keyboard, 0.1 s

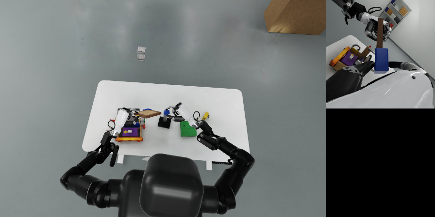R 33 933 390, -99 15 2, -8 -65 76, 22, tips -19 118 200, -20 166 220, -32 110 174, -53 115 167, -72 125 156. L -137 959 387, 94 18 28, -9 -67 73, 13, tips 30 117 189, 33 168 199, 39 126 148, 60 131 142, 82 134 135. Camera 1247, 1 91 41, 100 -1 0

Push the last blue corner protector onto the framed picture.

R> x22 L> x13
